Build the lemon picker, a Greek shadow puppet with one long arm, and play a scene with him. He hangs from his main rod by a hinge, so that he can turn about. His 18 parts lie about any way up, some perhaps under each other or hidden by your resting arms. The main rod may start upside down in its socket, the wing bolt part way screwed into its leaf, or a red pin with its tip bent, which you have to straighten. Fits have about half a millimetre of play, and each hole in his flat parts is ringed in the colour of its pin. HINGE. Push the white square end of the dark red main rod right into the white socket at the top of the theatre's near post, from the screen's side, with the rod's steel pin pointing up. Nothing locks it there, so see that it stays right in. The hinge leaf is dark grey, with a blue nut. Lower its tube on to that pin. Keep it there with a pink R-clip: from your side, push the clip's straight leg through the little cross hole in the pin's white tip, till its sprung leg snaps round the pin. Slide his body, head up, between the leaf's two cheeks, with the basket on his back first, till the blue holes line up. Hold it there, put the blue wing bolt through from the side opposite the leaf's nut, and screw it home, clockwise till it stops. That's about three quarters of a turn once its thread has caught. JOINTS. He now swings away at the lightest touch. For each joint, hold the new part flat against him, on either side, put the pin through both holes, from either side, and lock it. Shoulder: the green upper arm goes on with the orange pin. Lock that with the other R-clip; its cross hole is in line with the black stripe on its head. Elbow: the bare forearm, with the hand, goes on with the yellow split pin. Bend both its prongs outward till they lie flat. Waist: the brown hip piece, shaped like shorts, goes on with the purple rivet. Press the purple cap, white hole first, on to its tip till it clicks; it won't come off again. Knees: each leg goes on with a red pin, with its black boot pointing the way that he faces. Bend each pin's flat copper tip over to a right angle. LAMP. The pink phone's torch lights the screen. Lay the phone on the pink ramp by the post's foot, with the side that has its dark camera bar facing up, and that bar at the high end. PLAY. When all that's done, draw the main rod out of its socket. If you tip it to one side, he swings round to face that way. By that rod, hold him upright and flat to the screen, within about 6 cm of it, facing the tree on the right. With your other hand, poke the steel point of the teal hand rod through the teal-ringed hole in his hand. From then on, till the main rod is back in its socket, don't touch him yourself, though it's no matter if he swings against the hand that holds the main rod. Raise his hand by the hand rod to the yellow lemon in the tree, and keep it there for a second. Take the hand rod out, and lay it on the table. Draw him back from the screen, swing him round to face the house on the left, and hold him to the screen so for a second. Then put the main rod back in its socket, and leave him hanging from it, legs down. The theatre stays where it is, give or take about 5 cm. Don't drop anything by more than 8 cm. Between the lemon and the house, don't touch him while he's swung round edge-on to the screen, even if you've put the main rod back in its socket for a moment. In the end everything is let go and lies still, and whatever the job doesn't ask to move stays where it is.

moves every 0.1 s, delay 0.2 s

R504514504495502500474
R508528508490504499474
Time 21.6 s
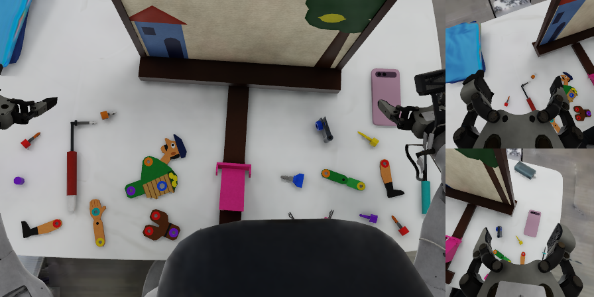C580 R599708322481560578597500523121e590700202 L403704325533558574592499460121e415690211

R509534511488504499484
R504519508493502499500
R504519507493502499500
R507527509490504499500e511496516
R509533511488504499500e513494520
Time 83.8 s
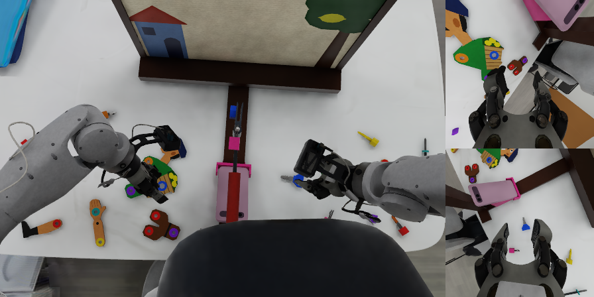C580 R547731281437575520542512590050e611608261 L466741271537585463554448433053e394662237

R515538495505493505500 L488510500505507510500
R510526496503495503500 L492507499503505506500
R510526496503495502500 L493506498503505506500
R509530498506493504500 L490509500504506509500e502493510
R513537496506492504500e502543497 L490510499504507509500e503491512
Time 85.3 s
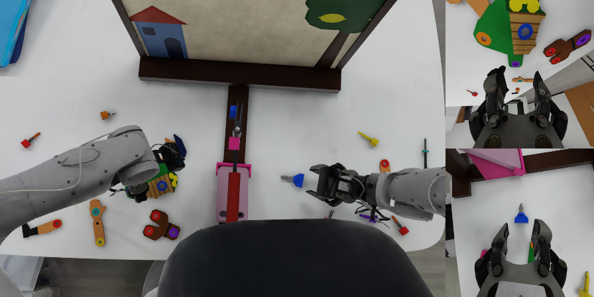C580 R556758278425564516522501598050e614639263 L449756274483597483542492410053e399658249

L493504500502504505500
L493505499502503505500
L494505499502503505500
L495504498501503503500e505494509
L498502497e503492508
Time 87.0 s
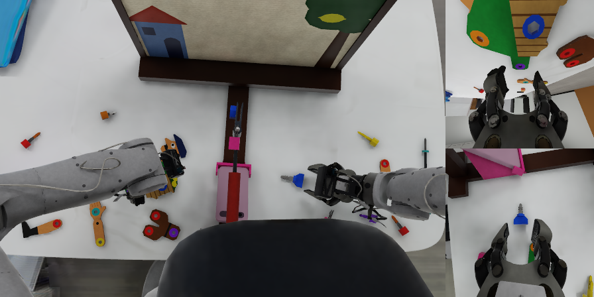C580 R555760279424563516522501598050e613641263 L445762274472596490535501406053e403656255

R498504501 L500505499e505495508
R499506501 L499505502
R499507500 L499507501
R499507500 L500508500
R499505500 L500506499
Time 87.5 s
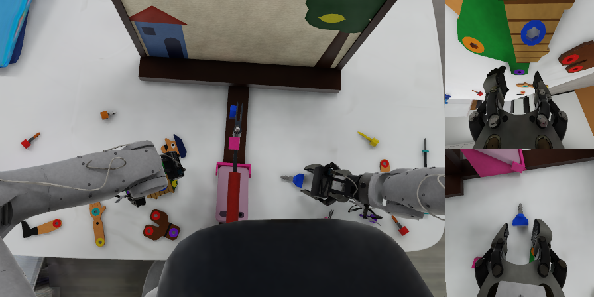C580 R554763279424563517522501598050e612645264 L445765273472595490535501406053e405656257

R499504500 L500504499
R499503500 L500503499e504496506
R499502500500500500460 L500502499499500500460e504496506
R500502499500500500460 L499500502500500501460
R500502498499500499463 L499500502500500500460
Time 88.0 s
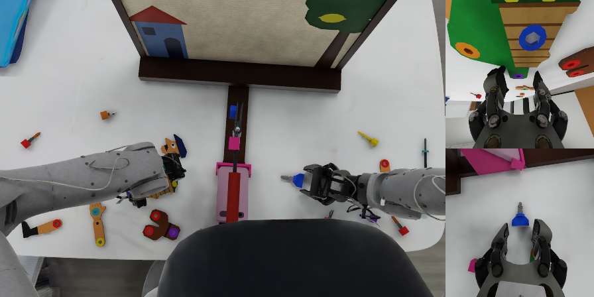C580 R554765279424562517522500598050e611647264 L445768272472596490535500406053e407656257

R500502498499500499468 L500500501500500500463
R500502498500499499468 L500500501500500500463
R500502498500499499468 L500500500500500500463
R500502498
R500502498
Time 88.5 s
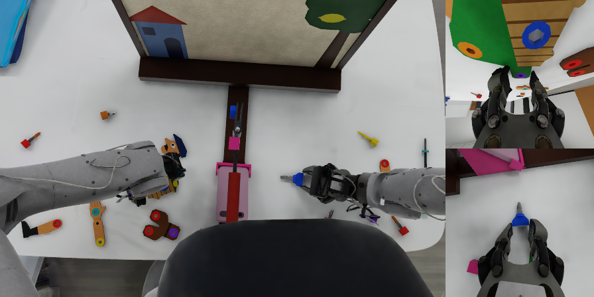C580 R554765280424562517522500598033e611647264 L445768273472595489535500406038e407656258

R500502498
R501502498
R501502498
R500502498
R501502498
R501502498
R501502498
R501502498
R501502498
R501502498
R501502498
R501502498499500499514
R501502498499500499511
R501502498500500499508
R502502500
R502502500
R502502499
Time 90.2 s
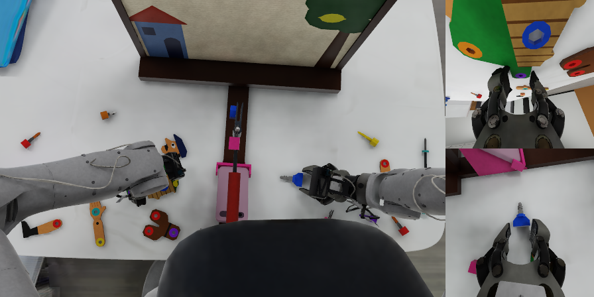C580 R553765279423562517521500598042e611647264 L445768273472595489535500406038e407656258

R500502500
R498502500
R497502500
R496502500
R497502499499500500460
R499502499499500500460
R500501498499500500466
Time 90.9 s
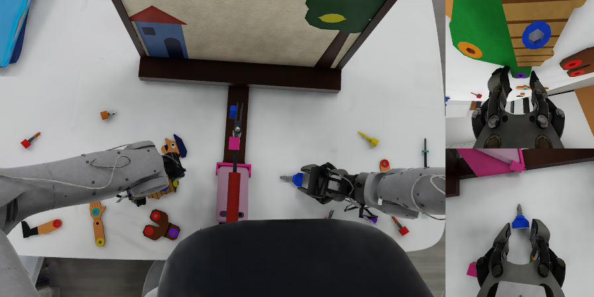C580 R552765280424562517522500598042e610647264 L445768273472595489535500406038e407656258

R499501497500500500466
R499501498500500499466
R500501498
R500501498
R500501498
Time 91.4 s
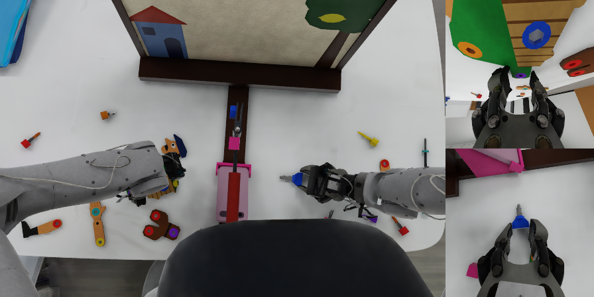C580 R552765280424562518522500598034e610647264 L445768273472595489535500406038e407656258

R500501498
R500501498
R500501498
R500501498
R500501498
R500501498
R500501498
R500501498
R500501498
R500501498
R500486498 L500496501
R500472498 L500492501
R496465507509499501490 L501480504501500499490
R493467513517498500490 L502470507501500497490
R492474510516499500490 L504474521502501491490
R492479509515499500490e509491494 L506482532502503487490
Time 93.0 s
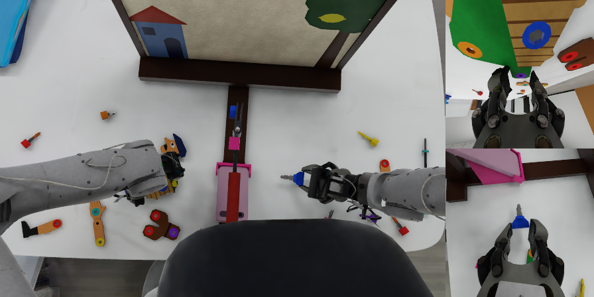C580 R551756280424562521520492598034e613639264 L445763273472596490535500406038e405653258

R493484507512499500490e508495494 L504487531502502489490
R492483509513500500490 L506487531502501488490
R492481510515499500490 L508487533502502486490
R493484506511499500490 L505488529503501489490
R494484507512499500490 L508488527503501488490
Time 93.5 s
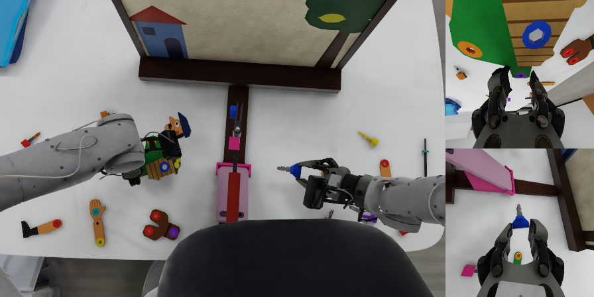C580 R548747285425556535518466592034e616635262 L449754286494600492529495404038e399646255

R492481509516499500490 L513487529502503485490
R493485506512499500490 L508488525502501489490
R493485505511498500490 L510488524502501489490
R492481508516498499490 L517486526502503485490
R493486506511499500490e505501496 L511489523502502489490
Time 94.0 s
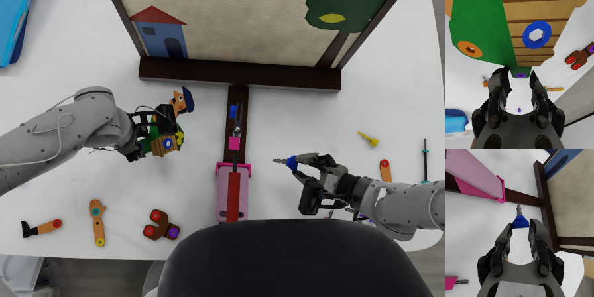C580 R545740288424548544516448584034e616634262 L453749299514599496524493403038e397643254

R492486505511498500490e507503494 L514489520502502489490
R493481510516499500490 L521486522502503485490
R493486506511499500490 L515489518502502489490
R492487504511499500490e504503496 L516491516502501490490
R491482506515498500490e510506491 L524488517502503485490
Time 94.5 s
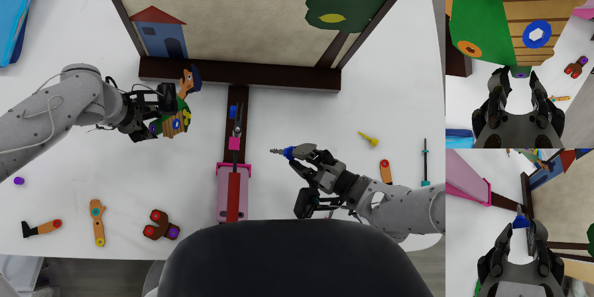C580 R542732293424536554513427568034e616634262 L462742309538592497515490402038e398644256

R494485506511500501490 L518490514501502489490
R495485507511500500490 L518490513501502490490
R492482507515498499490 L527486514502503485490
R495485507512500501490e516511482 L521490512502502488490
R496486508511501501490e513512484 L521491509501502489490
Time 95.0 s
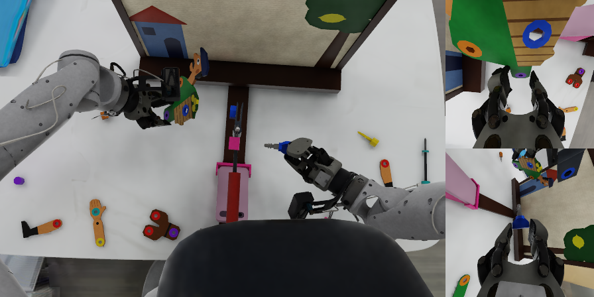C580 R538725295422524558509413549034e619637259 L473736317559581497508491401038e402647258

R496484509514500500490 L529488509501503486490
R496485508512500500490 L525489509501502489490
R495486507511499500490 L524491507501502489490
R494483507514499500490e506510490 L530488506502503486490e516503510
R496485508513500500490e507511488 L528490505501502488490e516500511
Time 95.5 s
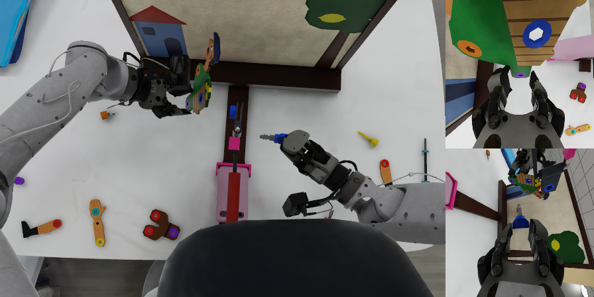C580 R535717298421511561508404528034e624642253 L485730322575566496501493400038e408651261

R497487507511500500490 L526491503501503490490
R495485508513499499490 L530489503502503488490
R494485507513499499490e505511490 L531490501501503488490
R494486506511499500490e506514487 L529491501501502489490
R498488507509500500490 L527492501501502490490e519502508
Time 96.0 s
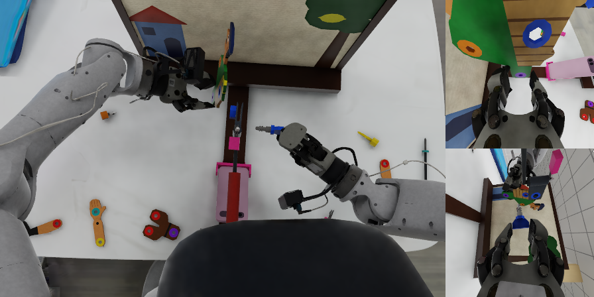C580 R531709302420498560506400505034e626646250 L500723324588548493495496400038e417654266

R498490506508500500490 L524493500501502492490e518499508
R498492504507500500490e503510492 L517496500501502495490
R497493503506499500490e504511489 L514495500501501495490
R500496503504500500490 L508498500
R499495503505500500490 L503500499
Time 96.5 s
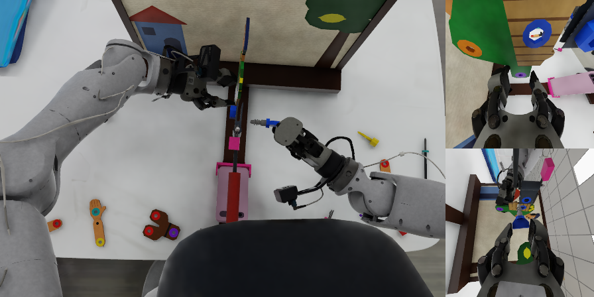C580 R529704304419489558506401490034e627651246 L512719324594534491491499400038e425656269

R498493503506499500490 Le503493504
R497492504506499500490e501508494 Le503491505
R497492504506500500490e502509492
R499493503506500500490
R499493503506500500490
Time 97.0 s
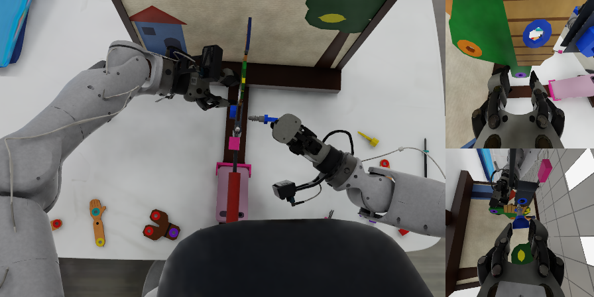C580 R528701305419484556506402480034e628654244 L513719324594532491491500400038e427655270

R499494503504500500490
R498497501 Le503493504
R499498501e501504495 Le503494504
Re501504495
hold
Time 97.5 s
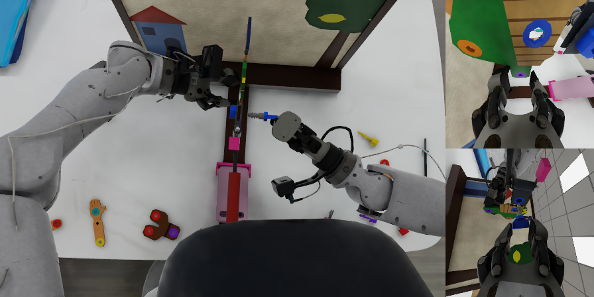C580 R527699306419481555505404474034e628655243 L513719324594532491491500400037e427654271

hold
hold
hold
hold
hold
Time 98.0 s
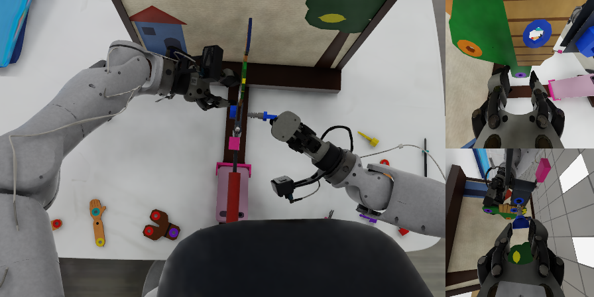C580 R527699306419481555505404474034e628656242 L513719324594532491491500400037e427653271

hold
hold
L500500499
L500499497499500499490
L499499495
L498500495499500498490
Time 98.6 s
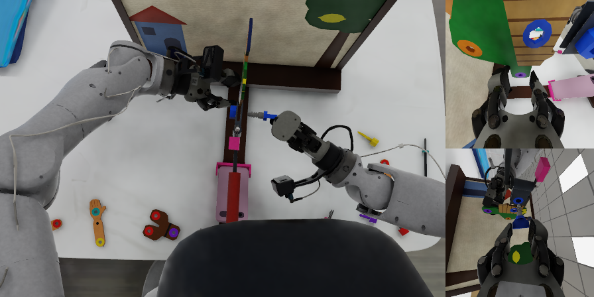C580 R527699306419480555506404474034e628656242 L514719324594532491491500400037e427653271

L498500495
L498502495e497492502
L498501494e496490502
L498501493
L499500496
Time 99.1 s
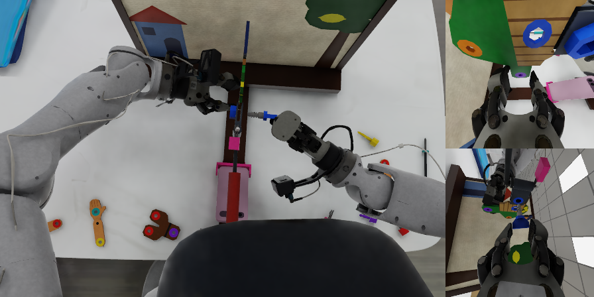C580 R527699306419480555506404474034e628656242 L513718321595529491491499400037e426652271

hold
hold
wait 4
L499500495
L499500489
L499500487500501500490
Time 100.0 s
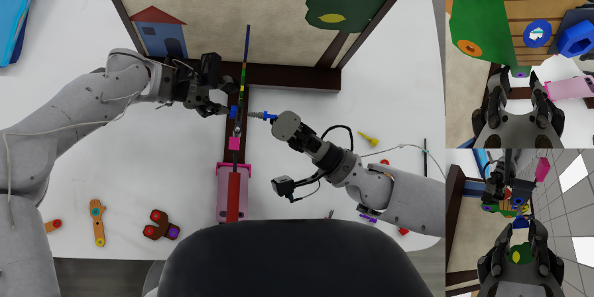C580 R527699306419480555506404474034e628656242 L513718319595530491491499400037e424651271

L499500489
L499500491500502500490
L499500492
L499499492
L499500494e499493502
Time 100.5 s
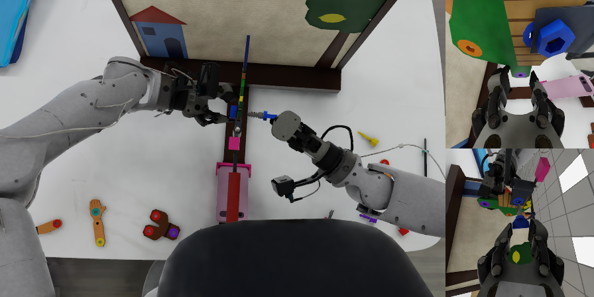C580 R527699306419480555506404474034e628656242 L513718314595530489489499401037e421649270

L500500495e501493503
L500500494
L500500496
hold
hold
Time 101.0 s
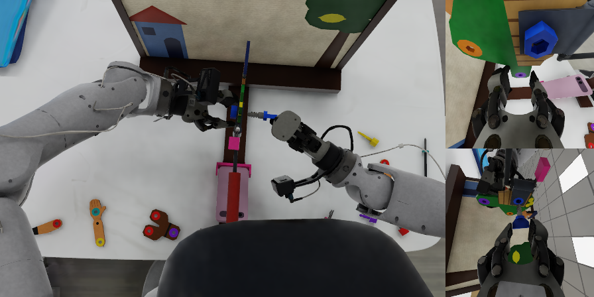C580 R527699306419480555506404474034e628656242 L512718312595530489489499401037e419647270

hold
R497500499500501500490
R494500499501503501490
R494499498
R492500498
R493499500e499508496
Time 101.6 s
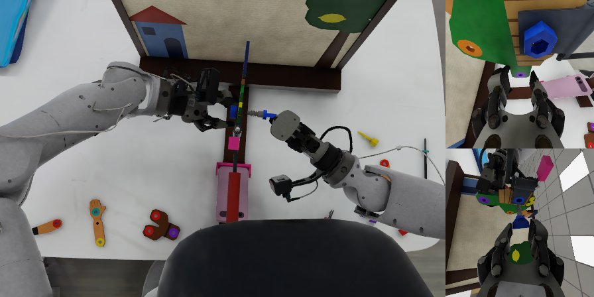C580 R527699307420480557505404473034e627657242 L512718312595530489489499401037e419647270

R492499500e499509495
R494500500
R495500499
R497499499
hold
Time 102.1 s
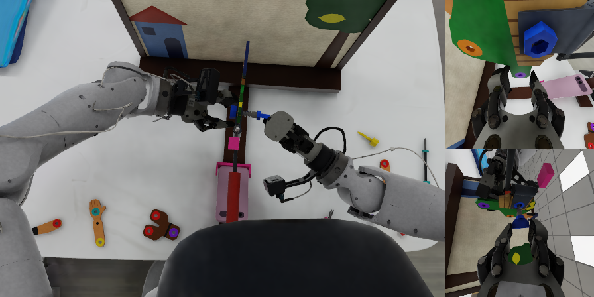C580 R524699307420480557505404473034e627660241 L512718312595530489489499401037e419647270

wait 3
R499498500500501500490
R498498499500501499490
R497498499
R498499501
R497499501
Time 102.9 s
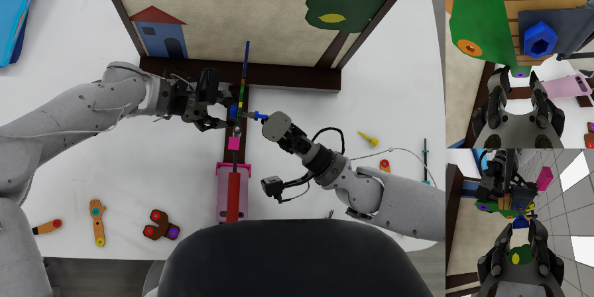C580 R523699306421480557505404473034e627660241 L512718312595530489489499401037e419647270

R496499501
R497499500e500505495
Re501504495
hold
hold
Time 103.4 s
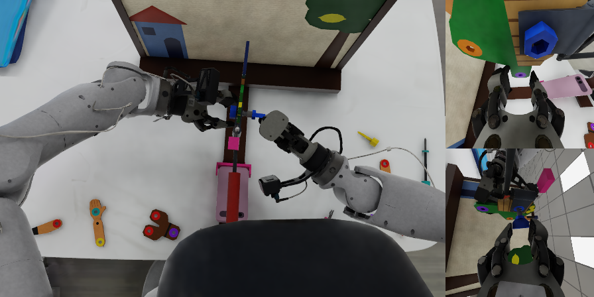C580 R522699307421480557504404473034e626661241 L512718312595530489489499401037e419647270

hold
R499500500
R497500500500501502490
R496500501
R495500500
R495499501
R494500501
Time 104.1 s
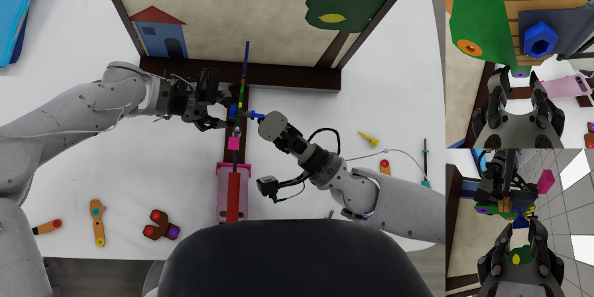C580 R521699307422479558505404473034e626663240 L512718312595530489489499401037e419647270

R494500501e498507496
R495500500e499508495
R497500500
R498500500
hold
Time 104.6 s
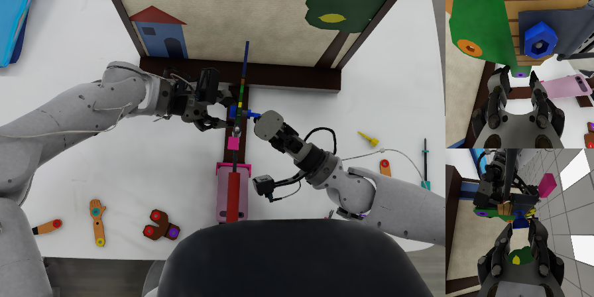C580 R519699307422479559506404473034e625664240 L512718312595530489489499401037e419647270

hold
R498499500492500501490
R497499500484500501490
R498498500482500501490
R499497500483500502490
R500497499483500502490
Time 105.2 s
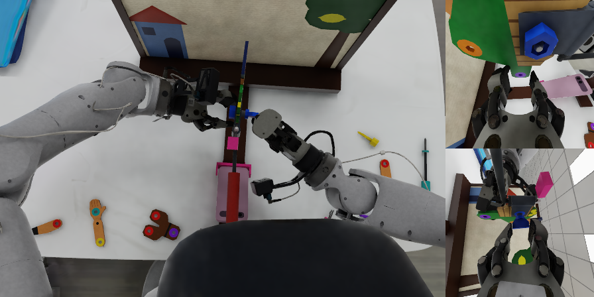C580 R518699307422485561507401485034e626663239 L512718312595530489489499401037e419647270

R500498500482500502490
R500498500482500503490
R500498500482500503490
R500498500482500502490
R500497500483500502490
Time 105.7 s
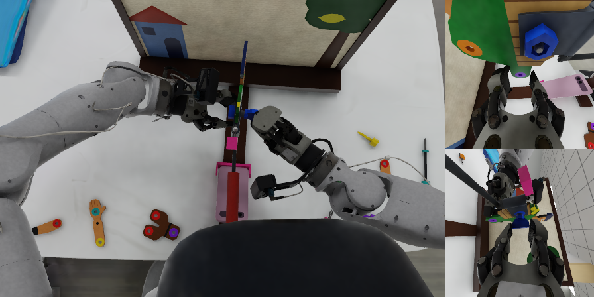C580 R518699307423503563511402519034e630657238 L512718312595530489489499401037e419647270

R500497500483500502490
R500498500482500502490
R500498500482500502490
R500498500482500502490
R500498500482500503490
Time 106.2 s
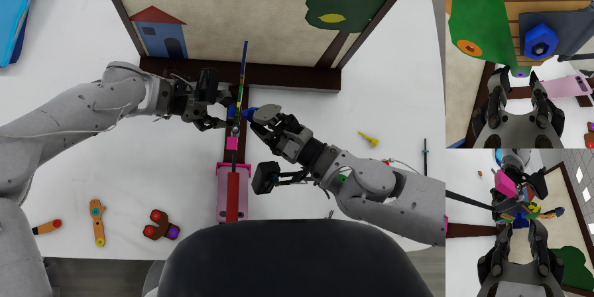C580 R518699307422523558516417554034e632653237 L512718312595530489489499401037e419647270

R500498500483500503490
R500498500483500502490
R500498501482500502490
R500498501482499502490
R499499501482499502490
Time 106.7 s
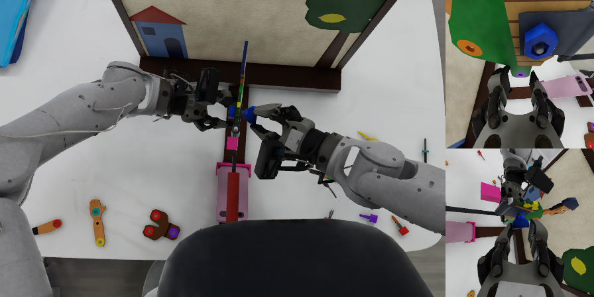C580 R518699307421538548520441578034e633650237 L512718312595530489489499401037e419647270

R499499501490500501490e498503502
Re499504499
hold
hold
hold
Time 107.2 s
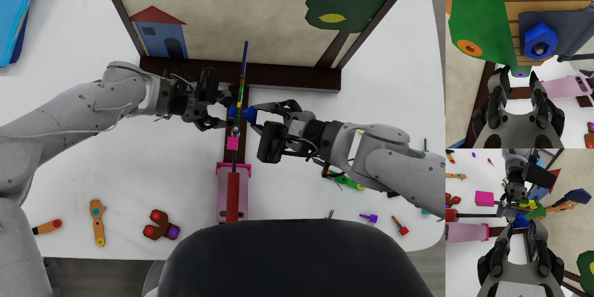C580 R518699307420545540520458588034e632649239 L512718312595530489489499401037e419647270

R499500500500500500514
R499500500500500500514
R500500500500500501511
hold
hold
hold
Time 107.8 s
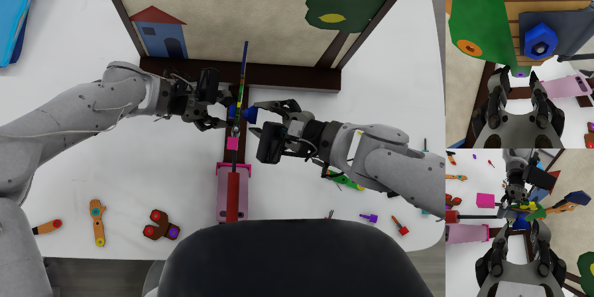C580 R517699306420545540520458588046e632649238 L512718312595530489489499401037e419647270

hold
R511494496503499499500
R522488491506498499500
R520487494511495499480
R515489499516494499480
R510492501518493499487
R509496501517493498500
